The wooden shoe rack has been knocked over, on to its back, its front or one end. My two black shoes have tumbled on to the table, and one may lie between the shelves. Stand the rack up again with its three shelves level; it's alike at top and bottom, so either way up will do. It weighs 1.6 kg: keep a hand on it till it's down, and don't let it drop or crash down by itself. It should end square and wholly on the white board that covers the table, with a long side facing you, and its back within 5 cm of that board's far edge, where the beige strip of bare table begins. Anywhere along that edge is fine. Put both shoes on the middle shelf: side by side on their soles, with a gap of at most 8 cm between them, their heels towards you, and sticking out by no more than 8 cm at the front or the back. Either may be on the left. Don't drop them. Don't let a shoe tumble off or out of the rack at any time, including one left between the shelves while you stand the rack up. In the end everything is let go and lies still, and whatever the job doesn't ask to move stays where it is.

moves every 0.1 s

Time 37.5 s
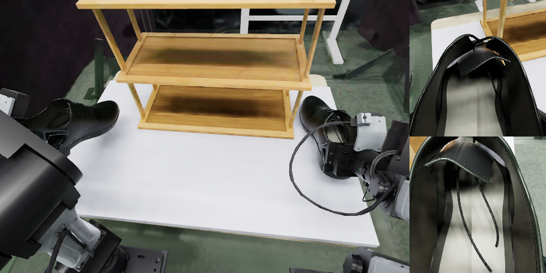C551 R573628341500560580600503498081 L410597338529550581594502465085

R512484532511506496490 L534483484485508502490
R512485529510506497490 L537481486488509502490
R511486525509505497490 L538481487489510502490
R511487523508505497490 L539483489489511502490
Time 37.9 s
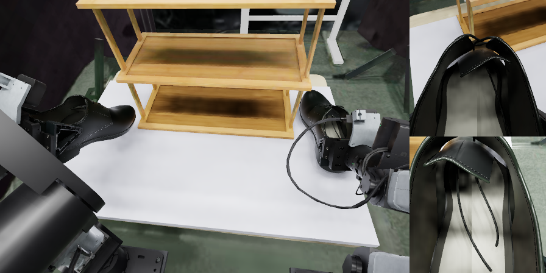C551 R574630346502557582600502496081 L422591336536559573589502455085

R510488520507504497490 L540482490490511501490
R510490518507504497490 L540482491491511500490
R509492516506504497490 L541482491492511499490
R509493514505504497490 L541481492493511498490
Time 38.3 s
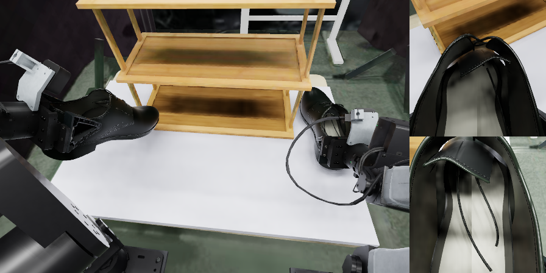C551 R575631349502555584600502496081 L436585334545563563581501441085

R508493512505504497490 L540480493494511498490
R508494511504504498490 L539479494495511498490
R507494510504503498518 L538478495495510498490
R507493508503503498518 L537477496496509498490
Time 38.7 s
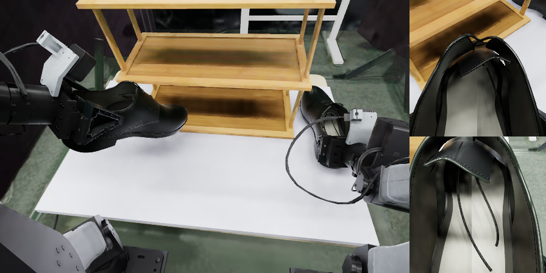C551 R575631350503552585600501496089 L451579333557563553570497429085

R507492507503503498517 L534478497497508498490
R505500503499503499500 L532477498498507497490
R504506499496503500500 L531475500499506497490
R503509498495503501500 L527475502500505497490
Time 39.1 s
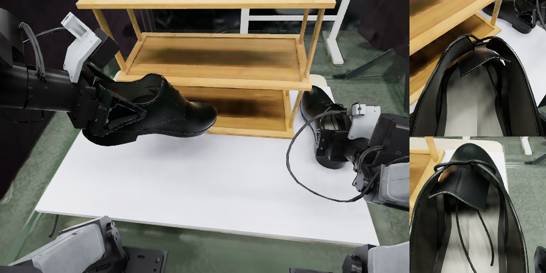C551 R576627353504547588600500496098 L464573330567561543559491420085

R503509497496503501500 L524474504502503497490
R502510496497503501500 L520476506503501498490
R501510496 L517477508505500498490
R500507496500501500500 L514479510505499499490
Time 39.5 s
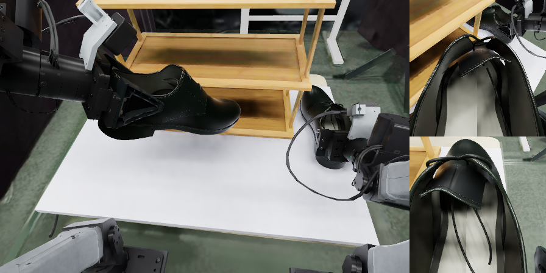C551 R577628353506549587600500493098 L473568329572558537553487416085

R500504497 L506483512506497500490
R500501497503500500500 L504484513506497501490
R499499498504500500500 L502484513507497501490
R500498498505500500500 L503483513508497501490
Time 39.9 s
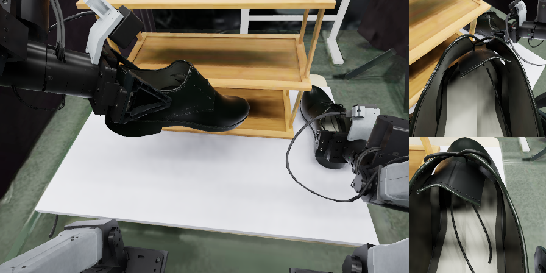C551 R577629353506548587600500493098 L476566329574557536553485416085

R500498498505500499500 L504483512509498501490
R500498498505500499500 L503482513509498501490
R500497498506500499500 L503482513509498501490
R500496499508500499500 L500484514509497502490
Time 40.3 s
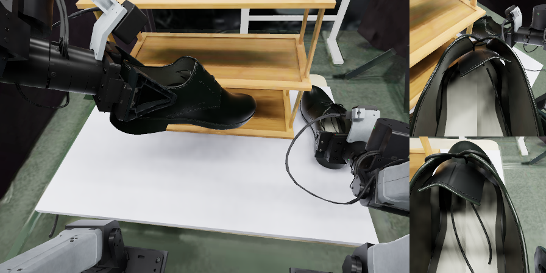C551 R577629353506545589600500493098 L478564328576555535551484416085

R500495499511500499500 L499486514509497502490
R500493500512500499500 L497488514509497503490
R501489501512500499500 L496488514509497503490
R501485502511499498500 L496488513509497503490
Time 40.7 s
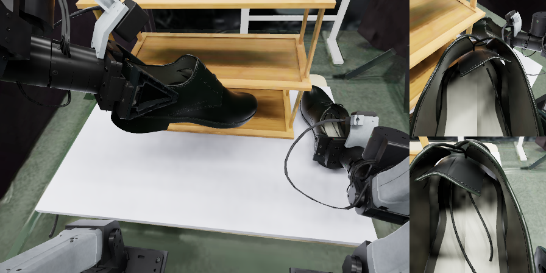C551 R577631352507541591600501492098 L479564328576555536552483416085

R501485501509499498500 L496488513509497503490
R499490499506499499500 L497489512508498503490
R499494498504499500500 L498493509506498502490
R499496497 L499497506503499501490
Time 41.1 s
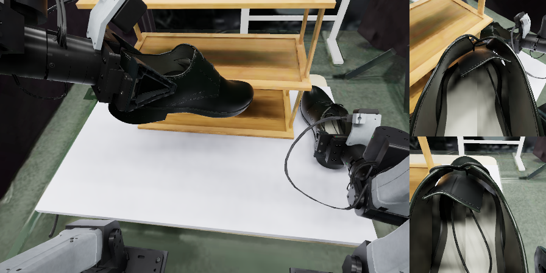C551 R577628353507535593600500492098 L478561331574554541554491416085

R499498497 L499500504
R499499498
hold
hold
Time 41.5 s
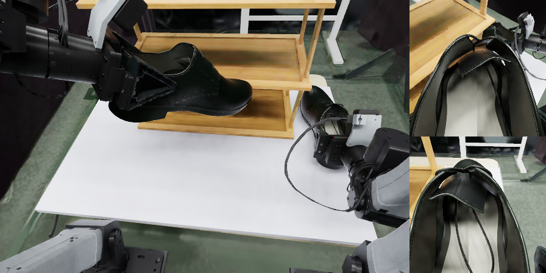C551 R576627353506534594600500493098 L478561332573554542554491416085

hold
hold
R500501501 L507495501503500497490
R499502503 L514491503505499494490
R499502506 L521488508509495491490
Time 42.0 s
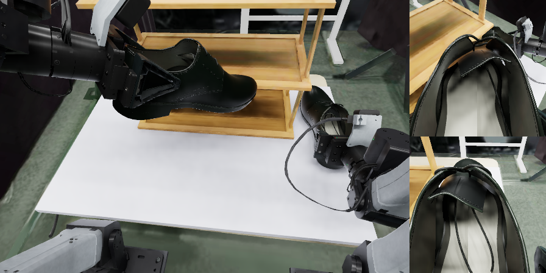C551 R576627353506534594600500493098 L480560332574552542553492416085

R498502508 L523488514511491488490
R499499510 L519493524512484488490
R499496512 L514495535514477487490
R499494511502500498460 L508500542516472488490
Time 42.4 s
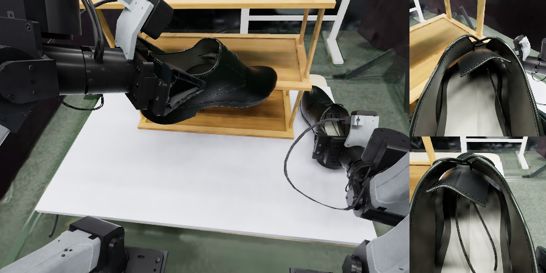C551 R576630353506536593600501494098 L488561332577542548556493417085

R500494509502501498460 L502501545518468488490
R501494507502501498460 L495498547520465488490
R501495507502501498460 L490494548522463488490
R501494507502501498460 L486487549523462488490
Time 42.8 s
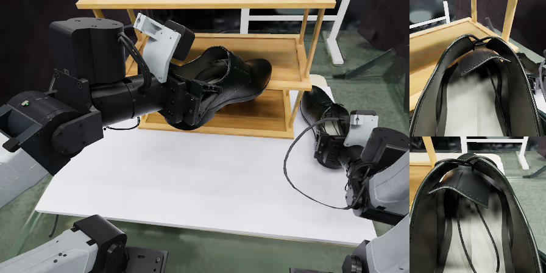C551 R575630354505536593600501494085 L493572341565533568573496432085

R501494507 L482487550522461489490
R501488507 L480485552521460490490
R502481506 L479484552519460491490
R502471504 L479480550518460491490
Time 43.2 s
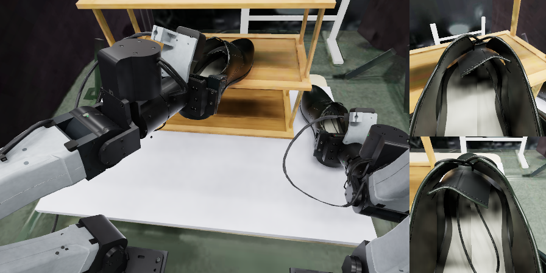C551 R575629355506537593600502493085 L494576353545523586588501453085

R502461502 L477478547516461492490
R502454500502499498490 L477478543514465492490
R502448500502498498490 L477477540513469493490
R503447496501498498490 L479478535510476494490
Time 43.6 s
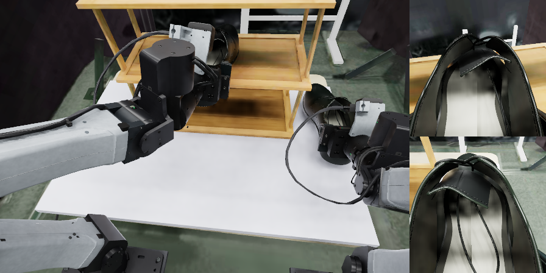C551 R575621352507542590600502492085 L494578365525518595597503474085

R502449491498497498490 L480480532508481494490
R501453485495496499490 L481483526506485495490
R500455481493496499490 L483487521504487496490
R496455477492495499490 L485491514501489497490
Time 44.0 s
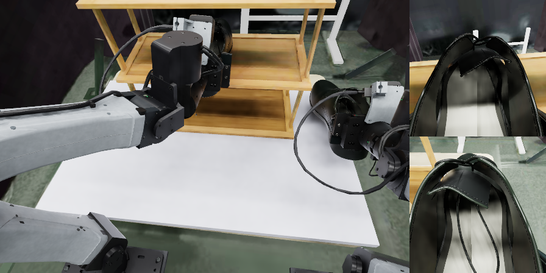C551 R577610347507551586600501491085 L494578372519517597598502481085

R494454474491494499490 L485495510499490497490
R490453470489493500490 L485498507498491498490
R488452467488492500490 L485500505498491499490
R482452463487491500490 L486501505499492500490
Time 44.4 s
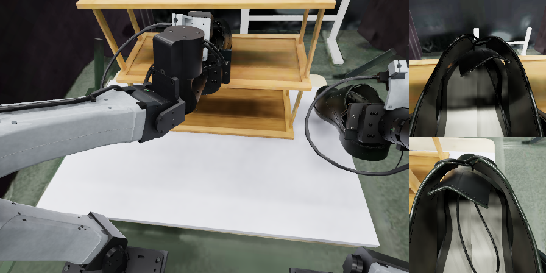C551 R576598339505564577600500494085 L493577373518519597598498482085

R477454461485489500490 L486501504499492501490
R470453461484486501490 L486501504499492502514
R465452462484484501490 L486501504500492502514
R456453469485480501490 L486501504500492502513
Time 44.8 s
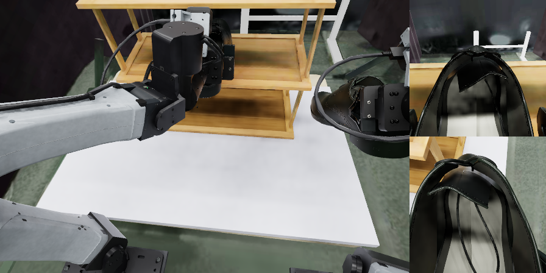C551 R569583329497576564600499505085 L493575374518516597598496483097

R451455472486479501490 L485509503498492504500
R450456476489479501490 L486514501496493505500
R452457479493481501490 L490514500496495505500
R458462483497484503490 L493514500496497504500
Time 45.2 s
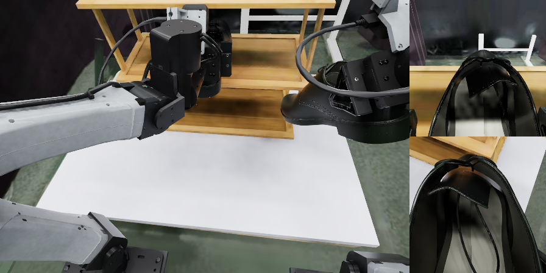C551 R553569324484584552596500529085 L492574374514515598599496486098

R467468486499488503490 L493514500496497504500
R482480489500495503490 L494513500496497504500
R491488493501498503490 L494513499496497504500
R497492495502501503490 L494513500496497504500
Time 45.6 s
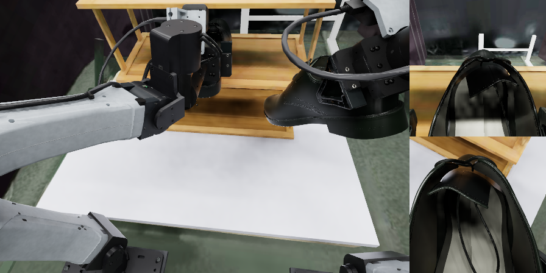C551 R547565322479585548593502536085 L491574374514516598599496486098

R498491498503500502490 L494513500496497504500
R497489500505500502490 L494512500497498504500
R497489500505500503490 L495511500497498504500
R497489500505500503490 L495511500497498504500
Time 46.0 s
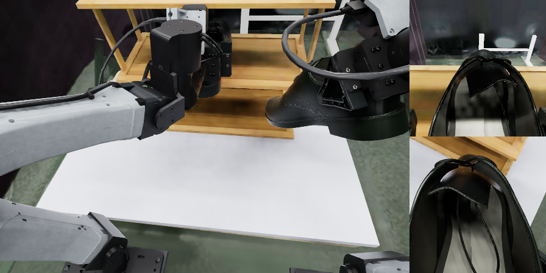C551 R548565321480586548594502535085 L491574374514516598599496487098

R497490500505499502490 L495511500497498504500
R497492500504499502490 L495511500497498504500
R497494501503499502490 L495511500497498504500
R497497502 L495511500497498504500
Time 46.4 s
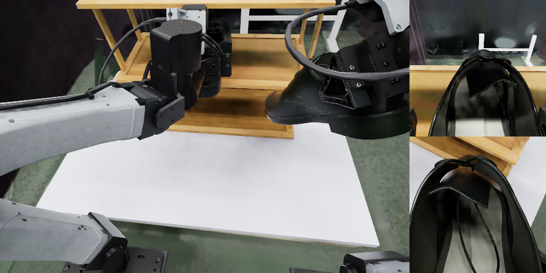C551 R547563321479584550593503535085 L491574374514516598599496487098

R498499503 L495511500497498504500
R499499503 L495511500497498504500
R500500502 L495511500497498504500
L495511500497498504500
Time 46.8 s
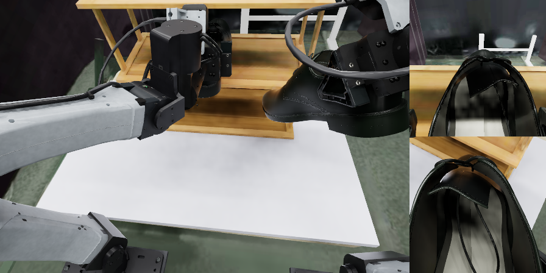C551 R547563321478583551593503536085 L491574374514516598599496487098

L495511500497498504500
L495511500497498504500
L496510498497498504500
L498509496497498504500
L499507491497498504500
L501505487497499504500
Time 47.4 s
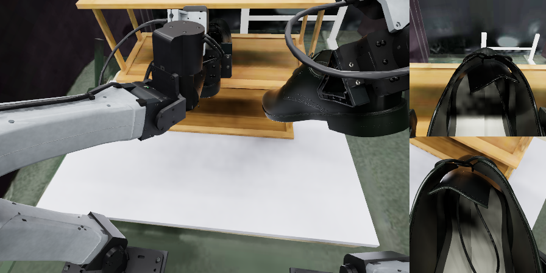C551 R547563321478583551593503536085 L491575373511517598599497489098

L501502481498500503500
L501497476
R491495499500497500490 L501491470
R482489498501494501490 L502485467502503497500
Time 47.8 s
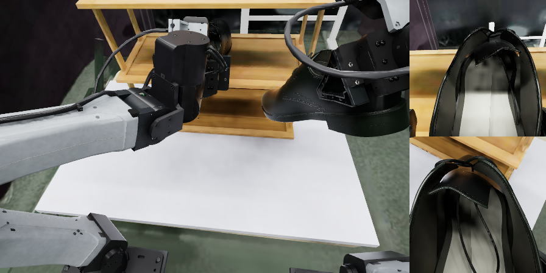C551 R546563321478583551593503536085 L489578368507522597600503493098

R472477500505493502490 L503482461503503495500
R468468500507494504490 L505480456503504494500
R474467507512500505490 L499482454501504493500
R481470514515506505490 L491484454499503493500
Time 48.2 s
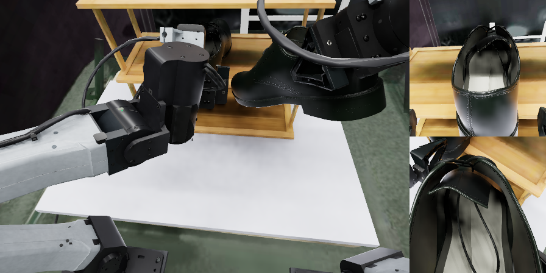C551 R535554322467578554588504548085 L487574355506522597600505493098

R492484522519513505490 L474489463494499492500
R498491527523518505490 L463494471490496493500
R503504529527521506490 L448497486484492492500
R504509531529523506490 L440496495481490491500
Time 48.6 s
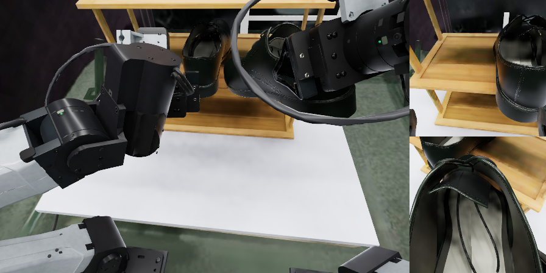C551 R530558325470567568591500541085 L470572345494530595600503505098

R504511536532524507490 L436500501478489489500
R504507539534525508490 L442504501477491488500
R505501545535526509490 L447506500476494487500
R506495547536527510490 L452505500477496486500
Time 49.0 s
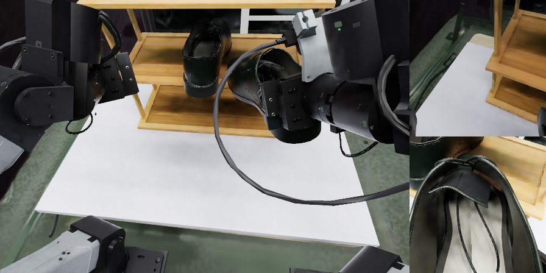C551 R528572332479552583596494528085 L439572345469552580593502536098

R507488551535527510490 L454503500479498485500
R508487552533527509490 L457501502482500485500
R507482557530526509490 L458499503485501486500
R507480558528526507490 L459497506489502487500
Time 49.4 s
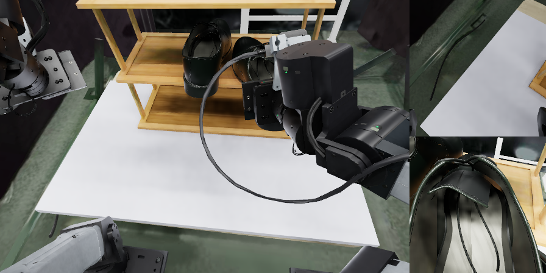C551 R525579347494534594599492510085 L414576341461574554584505554098

R509475556525523507490 L468494508493505489500
R513476551521521506490 L475492510497506490500
R518477541516518506490 L494487513504509493500
R518477533512514506490 L505485516508510496500
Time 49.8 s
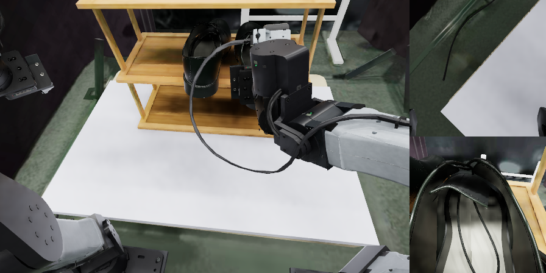C551 R524581361504524597600494498086 L402578339463584541580506559098

R517483524507511504490 L513485518510511497500
R515490518503509503490 L512484519511509498500
R512495511501507503490 L510483519511508498500
R510499506498506502490 L509483519512507499500
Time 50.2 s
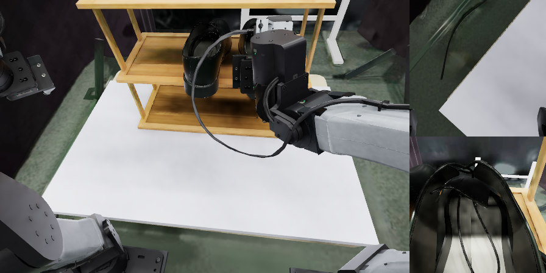C551 R526581368508523597600497493085 L403578339467584542583505556098

R509502503497506502490 L508484518511507499500
R509504502496506501490 L507487514509505499500
R509505502497505500490 L505491510506504499500
R509505501497505499490 L503494506504502500500
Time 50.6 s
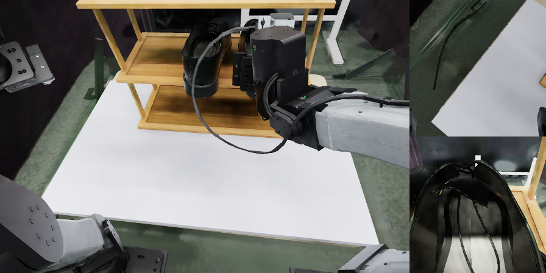C551 R526580368508524597600500492085 L404575343469581550585500553098

R509505501498505499514 L502498503
R509505501498505498514
R508505501498505498513
R509509500496505497500 L500502498
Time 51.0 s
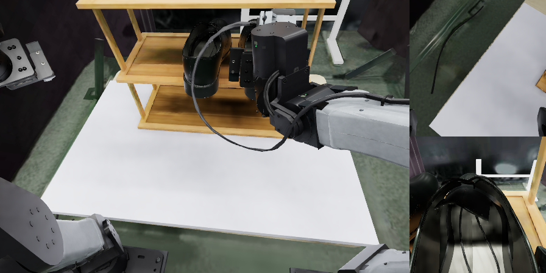C551 R526578369508522597600502491098 L405574344469580552586500552098

R509513499495505496500 L500503498
R508514499495504496500 L500503498
R505513499495502497500 L500503498
R503510499496501498500 L500503498
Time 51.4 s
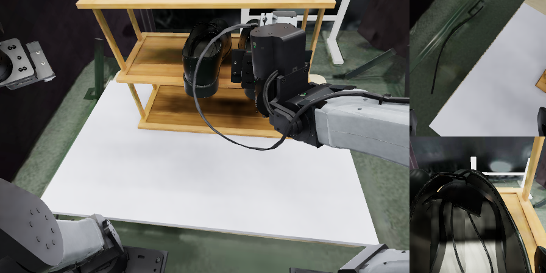C551 R528579369511524597599500489098 L405574344469580552586500552098

R502507499497501498500 L499503498
R502507499497501498500 L500503499
R502507499498501498500 L500503499
R502507499 L500502499
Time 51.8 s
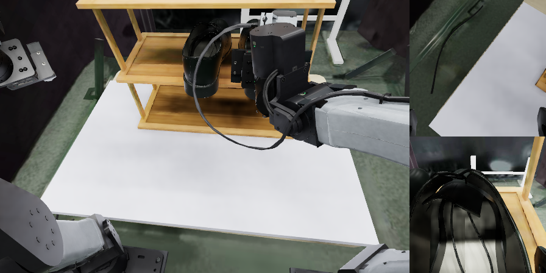C551 R528580369511524596599500488098 L405574344469580552586500551098

R502507499 L500502499
R502507499
R502506499
R502506499
R502505499
R502505499
R502505499
R502505499
R502505499
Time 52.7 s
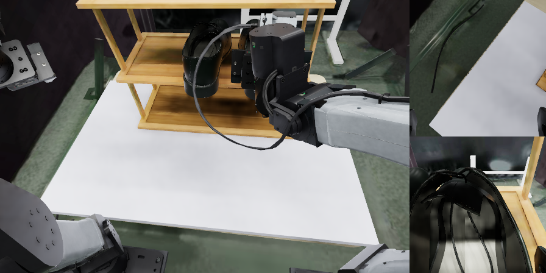C551 R528580369512524596599500488098 L405574343469580551586500552098

R502505499
R500503497
R498502496
R496500491
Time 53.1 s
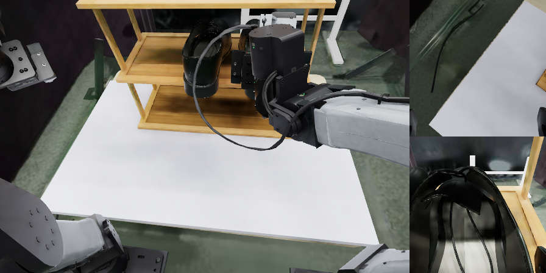C551 R528580368512525596599499488098 L405574343469580551586500552098

R494497487
R493493481
R492486477
R490475471504498505500
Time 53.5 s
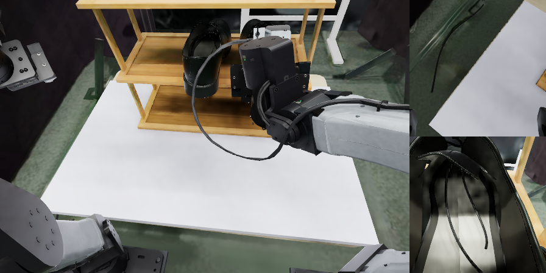C551 R528585363517530594598490485098 L405574343469580551586500552098

R488468468507497507500
R487467462507497508500
R488471459506497508500
R490475469505497508500
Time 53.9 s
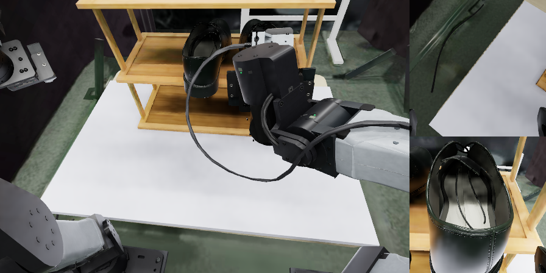C551 R526579351516528595599491486098 L405574343469580551586500552098

R492478472505498508500
R493480475504499508500
R490481475504498508500
R492480478505498509500
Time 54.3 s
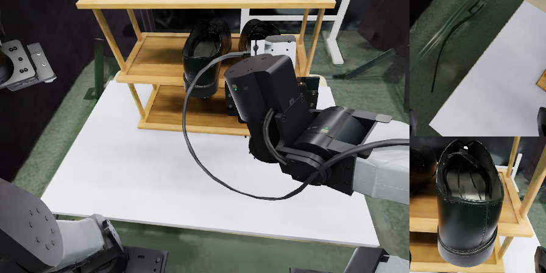C551 R525578344517528594598489486098 L405574343469580551586500552098

R493479484505498509500
R493479487505498509500
R493480488505497510500
R492479488505497510500
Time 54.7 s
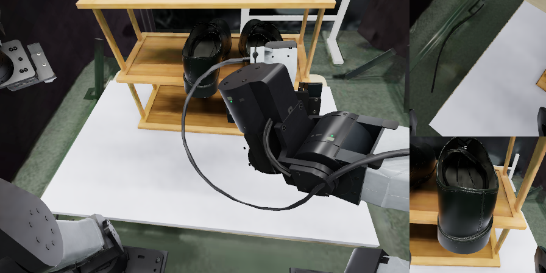C551 R525578340518528594598488485098 L405574343469580551586500552098

R492477488505497511500
R491478489505497511500
R491477490505497511500
R491476493505497512500
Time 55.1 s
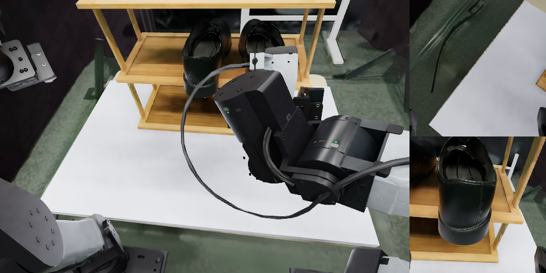C551 R525578337518528594598487485098 L405574343469580551586500552098

R492475495505497512500
R492474497506497512500
R491474498506496513500
R490474498506496513500
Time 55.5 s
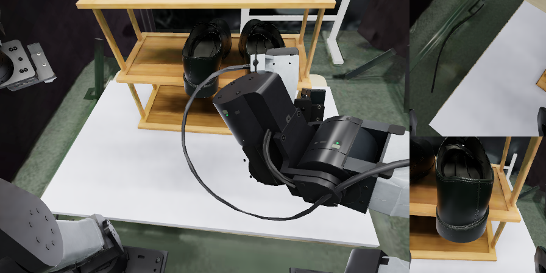C551 R525578336519528594598486484098 L405574343469580551586500552098

R490474498506496513500
R490478499505496511500
R492486500503497508500
R493495501501497505500
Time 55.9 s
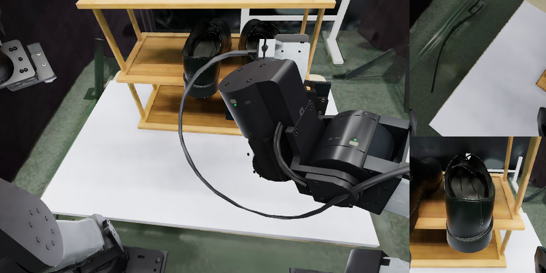C551 R524572336515525596599496486098 L405574343469580551586500552098

R495500501500498502500
R496501501
R498501500
hold
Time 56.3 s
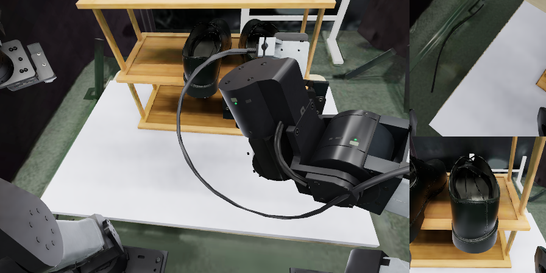C551 R523572336513525596599498487098 L405574343469580551586500552098

hold
hold
hold
hold
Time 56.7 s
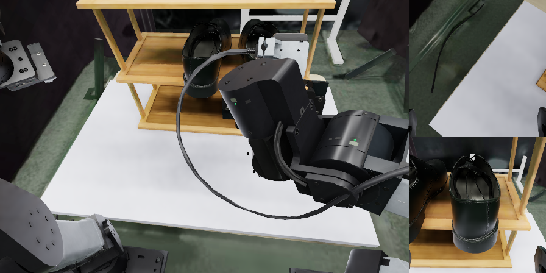C551 R523572336513525596599498487098 L405574343469580551586500552098

hold
hold
hold
hold
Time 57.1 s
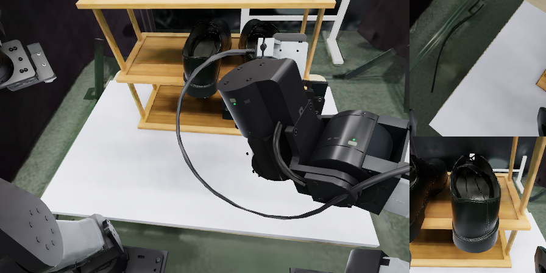C551 R522572336513525596599498487098 L405574343469580551586500552098

hold
hold
hold
hold
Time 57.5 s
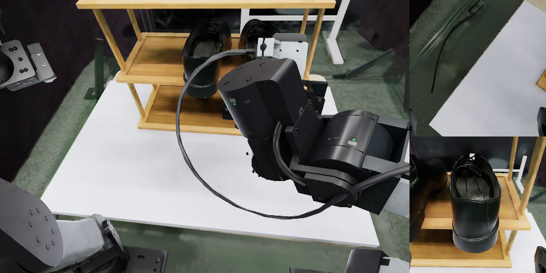C551 R522572336513525596599498487098 L405574343469580551586500552098

done
